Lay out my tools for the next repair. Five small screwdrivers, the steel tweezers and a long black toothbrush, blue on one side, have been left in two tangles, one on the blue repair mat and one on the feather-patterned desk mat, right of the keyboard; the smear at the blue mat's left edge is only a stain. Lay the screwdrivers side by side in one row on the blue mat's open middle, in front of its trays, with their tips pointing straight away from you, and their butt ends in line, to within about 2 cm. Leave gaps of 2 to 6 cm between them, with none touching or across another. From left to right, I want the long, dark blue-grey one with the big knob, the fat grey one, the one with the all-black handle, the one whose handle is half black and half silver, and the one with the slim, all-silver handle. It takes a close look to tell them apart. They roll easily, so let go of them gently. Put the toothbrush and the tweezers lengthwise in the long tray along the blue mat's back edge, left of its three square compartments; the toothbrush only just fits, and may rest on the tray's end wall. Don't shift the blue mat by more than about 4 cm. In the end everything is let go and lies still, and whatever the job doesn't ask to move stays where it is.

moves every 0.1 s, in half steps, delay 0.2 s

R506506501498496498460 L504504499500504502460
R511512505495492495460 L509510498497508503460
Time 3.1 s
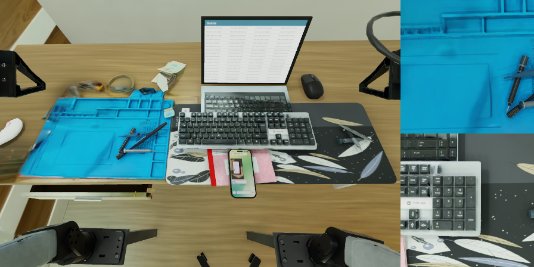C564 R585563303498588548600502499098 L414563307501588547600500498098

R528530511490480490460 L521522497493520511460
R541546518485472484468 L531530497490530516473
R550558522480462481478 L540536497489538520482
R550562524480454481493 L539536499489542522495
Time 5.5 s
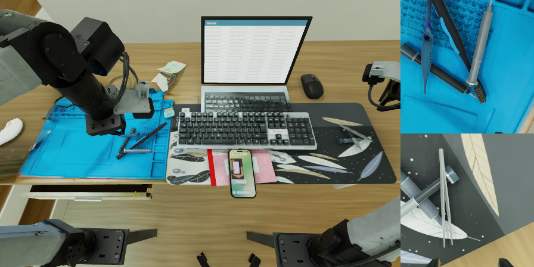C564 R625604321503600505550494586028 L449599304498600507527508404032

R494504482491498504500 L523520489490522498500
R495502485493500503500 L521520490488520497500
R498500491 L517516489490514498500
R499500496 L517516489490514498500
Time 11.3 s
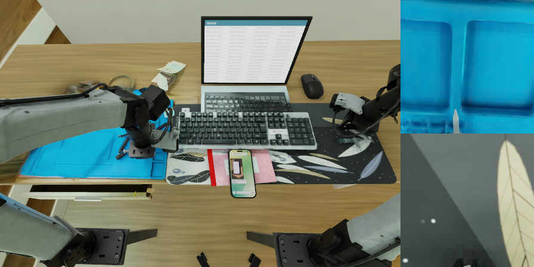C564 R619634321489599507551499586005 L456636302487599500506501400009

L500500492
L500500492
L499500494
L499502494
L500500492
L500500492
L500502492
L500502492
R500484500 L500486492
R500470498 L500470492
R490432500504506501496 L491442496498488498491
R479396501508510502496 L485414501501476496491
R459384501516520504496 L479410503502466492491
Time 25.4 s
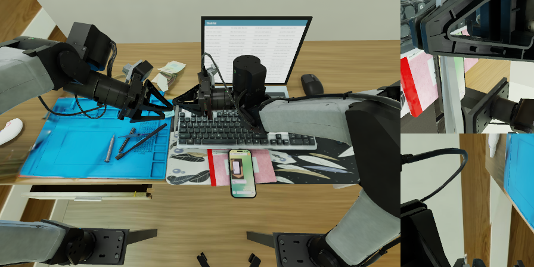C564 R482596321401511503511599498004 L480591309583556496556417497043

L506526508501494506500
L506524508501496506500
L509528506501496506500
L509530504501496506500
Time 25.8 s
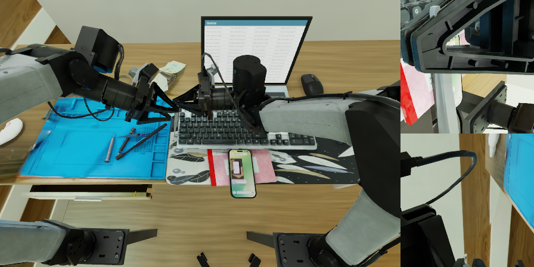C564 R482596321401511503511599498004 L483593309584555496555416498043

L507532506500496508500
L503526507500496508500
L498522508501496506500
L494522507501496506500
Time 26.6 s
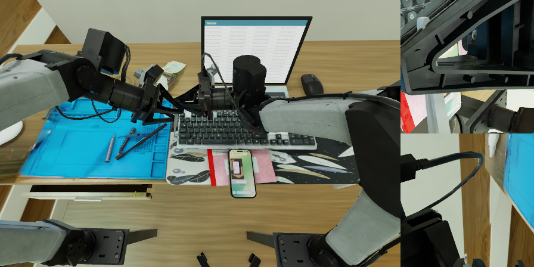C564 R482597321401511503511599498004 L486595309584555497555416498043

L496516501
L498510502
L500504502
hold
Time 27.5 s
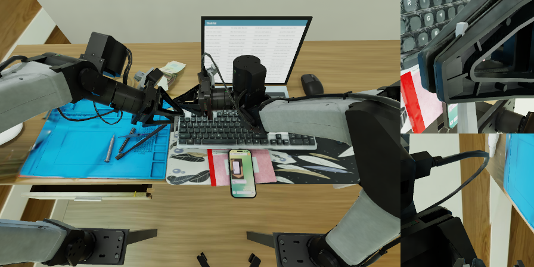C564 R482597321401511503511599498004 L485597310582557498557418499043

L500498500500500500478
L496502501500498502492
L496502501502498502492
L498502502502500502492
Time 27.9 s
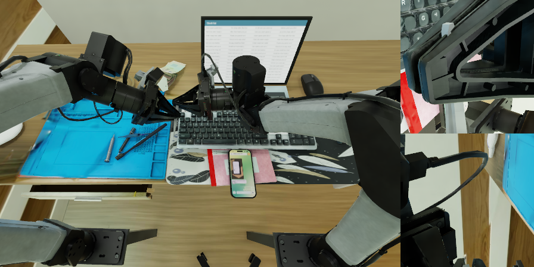C564 R482597321401511503511599497004 L485597310583556497556417499009

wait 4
R502498500502500500534
R502500500502500500534
R500498500502500500523
L503494497
L505492497
L505492497
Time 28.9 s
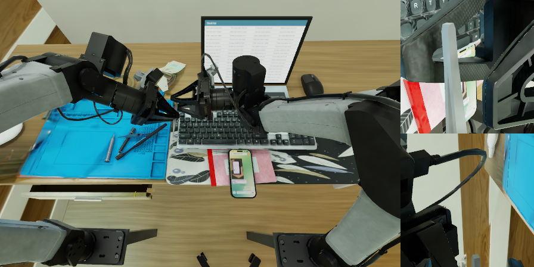C564 R482597321401511503511599497037 L484598310581559498559419498009

L505492497
L505492497
R516498500 L492484498
R533496499 L478476499
R559496495500502498500 L454468502502502500492
R584494492501506496500 L434462510507504504491
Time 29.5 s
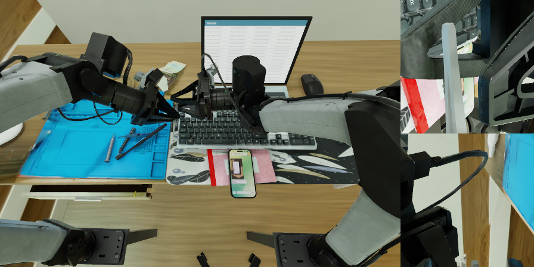C564 R483597321401511503511599498037 L484598309581558497558419498009

R593490486503506495500 L424460507509508506492
R594490483506512491500 L429482504514514511492
R591500478507516487500 L436506502517520516491
R585510476506520483500 L442520501516522518492
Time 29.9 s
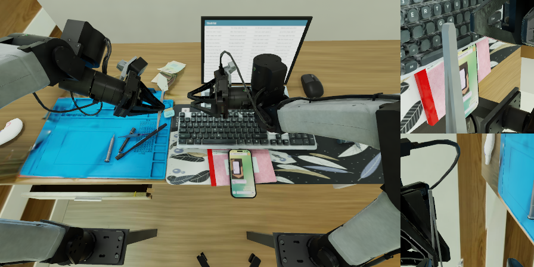C564 R495595322401512509512599500037 L475592313580559500559420494009

R585516478507524479500 L438528510521526523491
R588522483508530473500 L434530518527528527491
R575526486504526474500 L444528514523524526491
R577530487503528470500 L444530512523526526491
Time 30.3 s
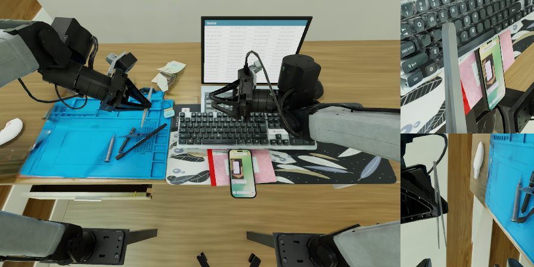C564 R509593320403517519518598506037 L466593316577564498563425481009

R583534486501530467500 L439532515524528528491
R577538485498526471500 L443528516521524525491
R582536484499526467500 L439530517520526527491
R586540483498524463500 L439530517520528527491
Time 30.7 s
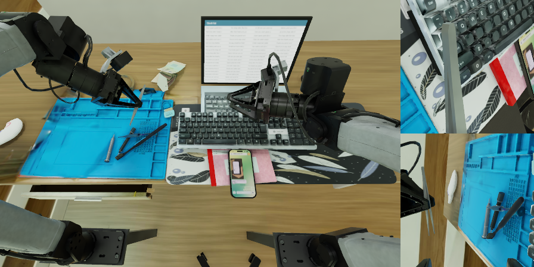C564 R520593319410526534531595509037 L459597319570572499567435464009

R579540479495522466500 L443526516519526525492
R583540476494522464500 L439530515518526527491
R586542473490520461500 L437530516518528527491
R580540475490518463500 L443526516517526526491
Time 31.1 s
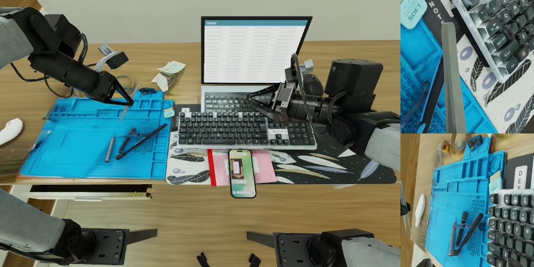C564 R533593319419536546545589510037 L451600323562578499567446449009

R582534474489516460500 L439528517517528526491
R585526476491514459500 L437528516516530528491
R581520478492512461500 L439526515513528525491
R584520474489510460500 L437528516512530527491
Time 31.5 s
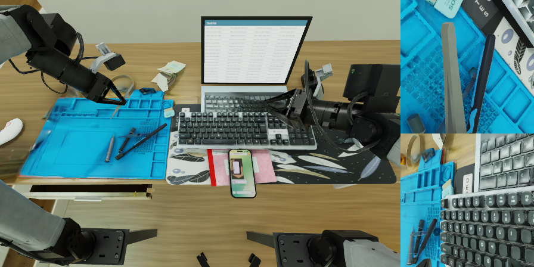C564 R545597317431550553561580504037 L444604327554584500565459436009

R585522470485508458500 L435530516512532527491
R580520471484508462500 L440526513511528525491
R583524468482506461500 L437528514508530527492
R586530466478504460500 L435528516510532527491
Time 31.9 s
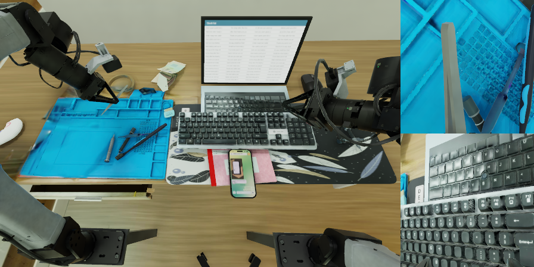C564 R558597317446562557574567499037 L436608331545589501558471424009

R581530469478502462500 L439526515508530527491
R582532472474500463500 L437526514506530526492
R585536468470498462500 L434526518508532528492
R579532469471498467500 L439524517506530526492
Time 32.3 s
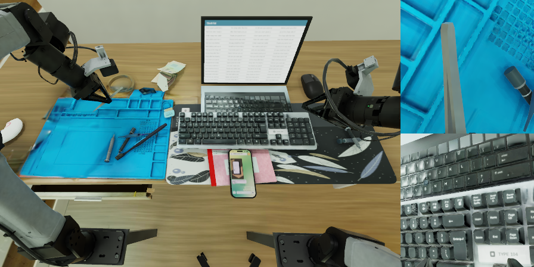C564 R572598316460573556586551494037 L429611334536593501549482415009

R581532469467494466500 L435526514506532528491
R581532469465492465500 L432528519506532528491
R577532470466492470500 L436524520506530526491
R579534467464492471500 L433526522504532528491
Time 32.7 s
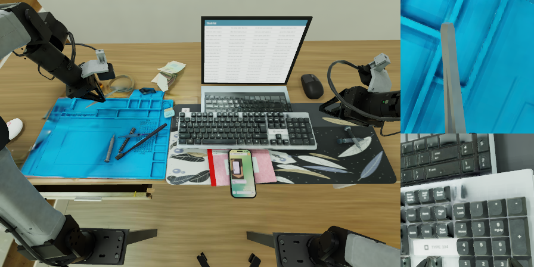C564 R585600315474583549593535491037 L422614338526596501536491407009

R581534467459490472500 L432526521504534528492
R575530470461490475500 L436524520502530527491
R577530470458486478500 L432530517502532527491
R575530466455484480500 L430532519502534529491
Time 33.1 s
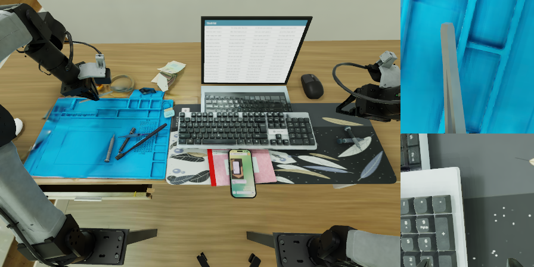C564 R599602316486591538598519491037 L414618342517599502522498402009

R571528467457486482500 L434530518500530527492
R562528463458486486500 L443540516499524522491
R552526461459486491500 L455544510498518518491
R546522461461488493500 L464546506498514516491
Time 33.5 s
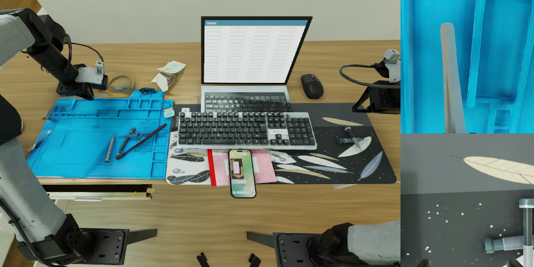C564 R612605318496597525600506496037 L406622346507600502506501400009

R536522461462490495500 L469546501497510514491
R520518459467494499500 L475540494495506511491
R513516460471494502500 L477540491494502509492
R511514460473496502500 L480538489492500506492
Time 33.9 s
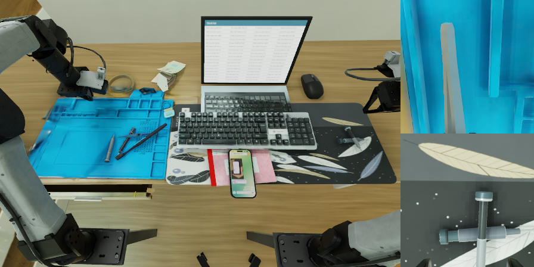C564 R620606319501599515600499502037 L403627348502600504498504400009

R513514462473496502500 L483538486492498506492
R508516463475498502500 L485536484492498506491
R500516465478500505500 L486534482490498506492
R496514464480500506500 L485532486493498505491
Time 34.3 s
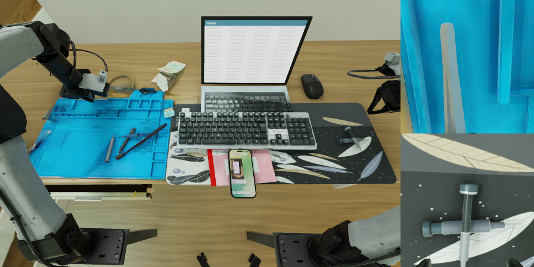C564 R624607318502600510600497505037 L402630349501600504497504400009

R493512466482502506500 L487534487493498505492
R493510468482502506500 L487530485493498505492
R493512468482502506500 L488526483491496504492
R493512470482502506500 L488522483491496504492
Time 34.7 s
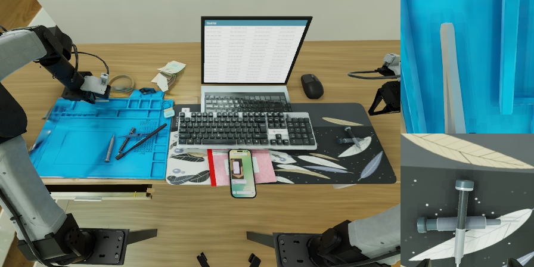C564 R624607318502600508600497507037 L402632349501600505496505400009

R492512472485502505500 L488520483491496504491
R495506478489502504500 L488518483491496504492
R495502487495502503500 L488518483491496504492
R497500493 L487516485493496505492
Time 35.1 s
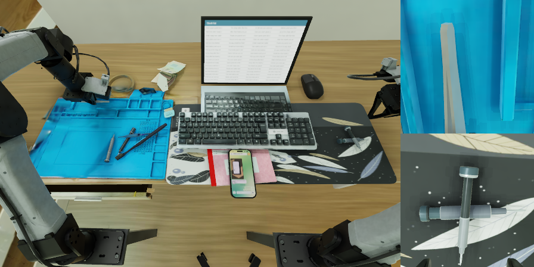C564 R624608315501600502600499506037 L402633349501600504496504400009

L491512486493498503492
L496506491
hold
hold
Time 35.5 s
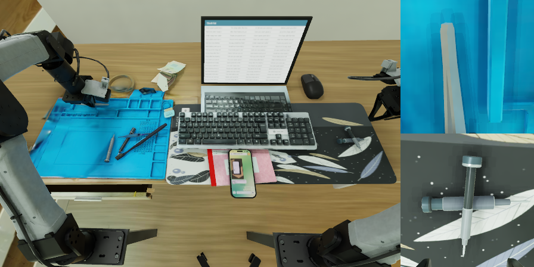C564 R624608314500600500600500506037 L400635348499600502497502400009

L502498498
hold
hold
hold
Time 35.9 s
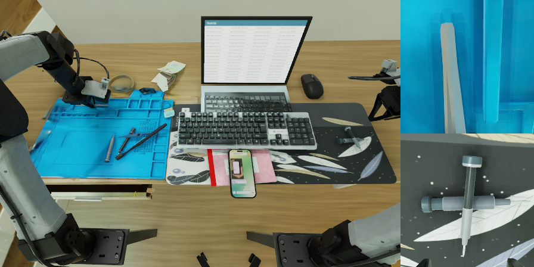C564 R623608314500600500600500506037 L400636347499600501497501400009

hold
hold
hold
L502498502
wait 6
L502498502502500500514
L502498502502500500509
L500498502502500500507
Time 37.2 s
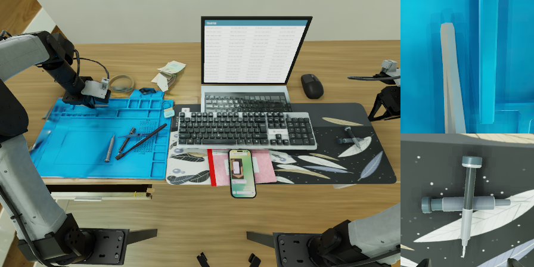C564 R624609314500600500600500506037 L400636347499600500497500400009

hold
hold
hold
hold
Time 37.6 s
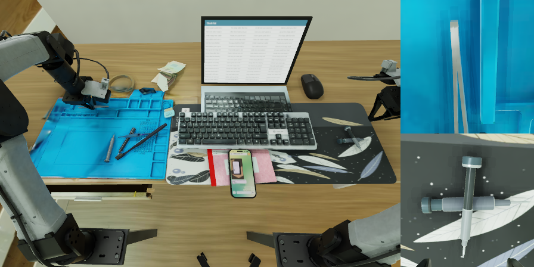C564 R624609314500600500600500506037 L400636347499600500498500400018

hold
hold
L500488498
L501476496
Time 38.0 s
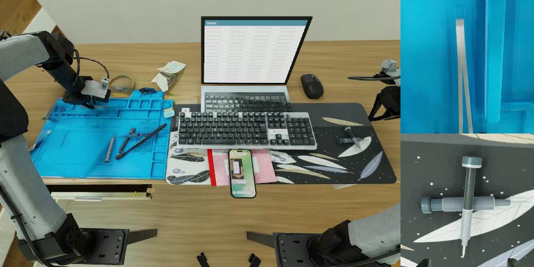C564 R624609314500600500600500506037 L400636347499600501498501400018

L503450495
L505424495
L538400486502488500500
L570388471504478501500
L591404459502474498500
L597430452500472498500
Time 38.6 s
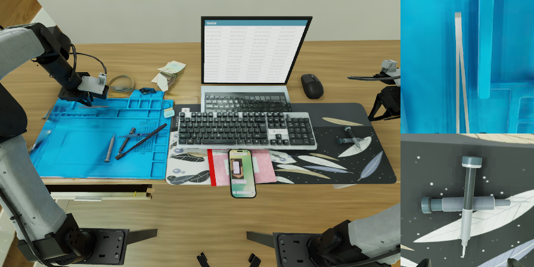C564 R624609314500600500600500506037 L402629347499600500501500400018

L585460452497468497500
L558480462494472499500
L555478465496472499500
L563470467500472498500
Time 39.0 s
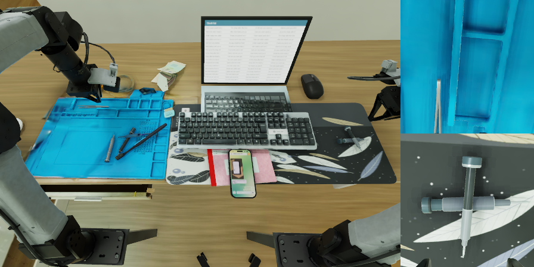C564 R624609314500600500600500506037 L417618341499600502511502401018

L577462460500470498500
L562462469502476498500
L561464469502474498500
L561470465500472500500
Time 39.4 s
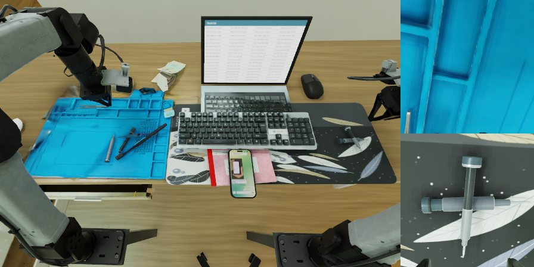C564 R624609314500600500600500506037 L428616336499600500522501402018

L571468461498470500500
L559470468500476500500
L561468467500474498500
L561466465500470498500
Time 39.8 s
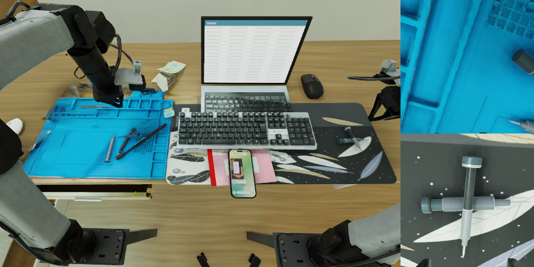C564 R624609314500600500600500506037 L439613332499600500532501405018

L569464460500468498500
L557470466500474500500
L554470469500476498500
L545468475502476498500
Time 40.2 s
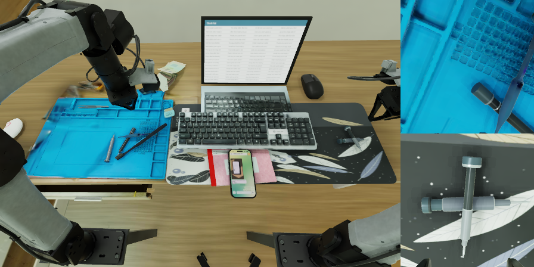C564 R624609314500600500600500506037 L449610328499600500543501410018

L544466479502478498500
L541462483505480497500
L538462488507484497500
L529466490507486497500
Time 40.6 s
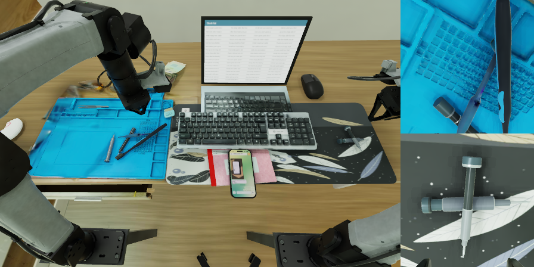C564 R624609314500600500600500506037 L457609323498600498551499414018

L524466493505488497500
L521466497507490497500
L519468496507492497500
L519472496505492497500
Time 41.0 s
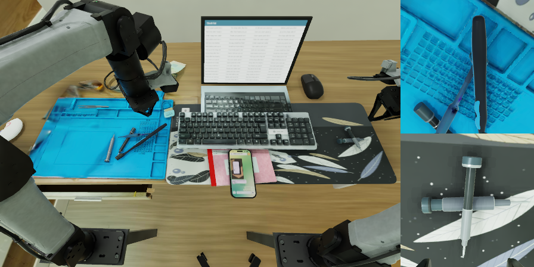C564 R624609314500600500600500506037 L461607321498600498556499417018

L519472496505492497500
L515472499505494497500
L510476500505496497500
L506480499
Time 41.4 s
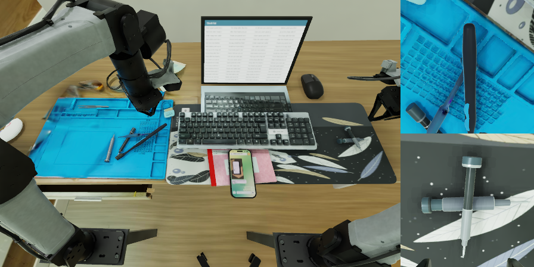C564 R624609314500600500600500506037 L464606320498600499559500419018

L506482501
L506482501
L506482501
L506482501
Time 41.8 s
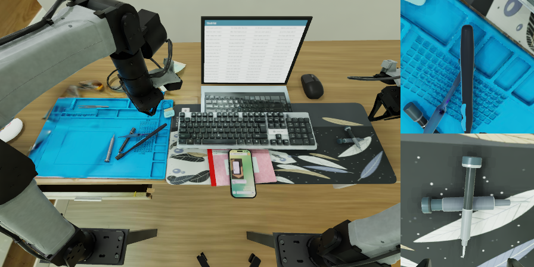C564 R624608314500600500600500506037 L464606320498600499560500420018

L506484501
L502488500
L500494500
hold
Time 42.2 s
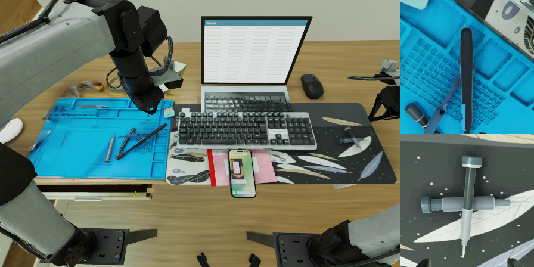C564 R624608314500600500600500506037 L465604320499600500560501420018

hold
hold
L491512494500500498515
L482522488503500497515
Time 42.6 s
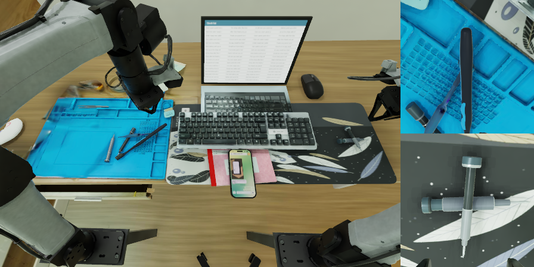C564 R624608314500600500600500506037 L465603320500600501560501420018

L467542472504502493509
L458558468507502489500
L452564475511502486500
L456566484514504485500
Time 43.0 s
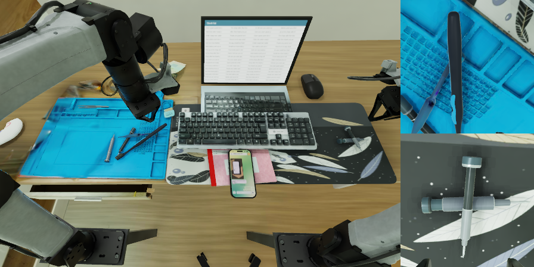C564 R624608314500600500600500506037 L462606315501600500560499420033

L461566489518506484500
L463568490518508484500
L474552496515506487500
L486552507514506491500
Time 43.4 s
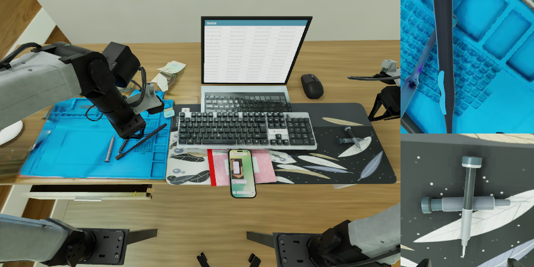C564 R624608314500600500600500506037 L453616307507600503561498421033

L497552514512506492500
L496558507510506494500
L492552506507504495500
L496536509505504497500
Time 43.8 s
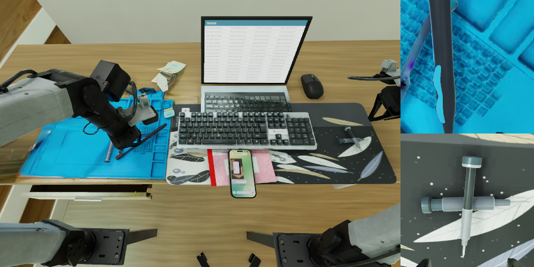C564 R624608314500600500600500506037 L450623306511599507560499420033

L498532510
L498532508
L496540501
L494540499
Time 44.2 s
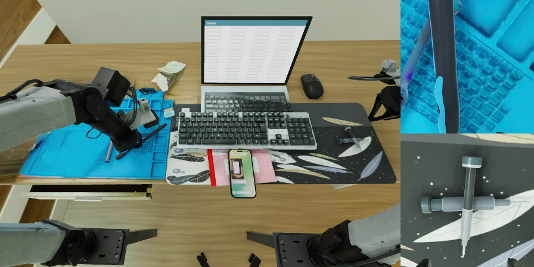C564 R624608314500600500600500506037 L450627307512599510559501419033

L495542497
L495544497
L493546494
L493542494
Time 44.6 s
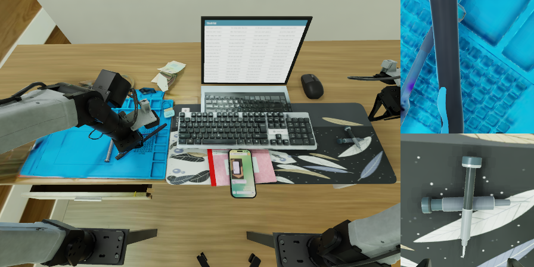C564 R624608314500600500600500506037 L450629307513598511558502419033

L493536494
L493530496
L493530494
L494530492
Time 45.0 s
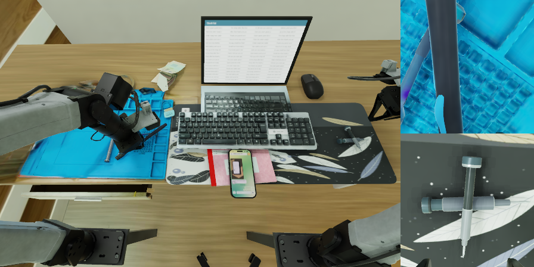C564 R624608314500600500600500506037 L450631307513598512558502419033

L494530492
L494524492
L497512497
hold
